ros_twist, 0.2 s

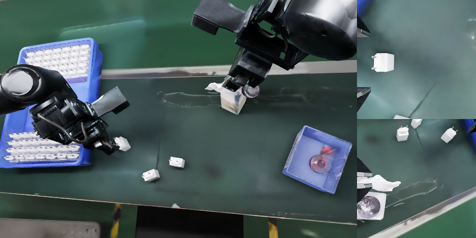R 379 -209 248, 0 37 -93, 93 -35 -14, 9. L 278 137 115, 1 0 -100, -82 -58 -1, 70. Camera 160 -194 715, 28 20 -94, 5 -98 -19

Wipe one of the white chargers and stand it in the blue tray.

right_twist: {linear: {x: 0.018, y: -0.005, z: -0.017}, angular: {x: -0.11, y: 0.06, z: 0.04}}
right_gripper: {position: 0.000}
left_twist: {linear: {x: 0.000, y: 0.000, z: 0.000}, angular: {x: 0.00, y: 0.00, z: 0.00}}
left_gripper: {position: 0.070}
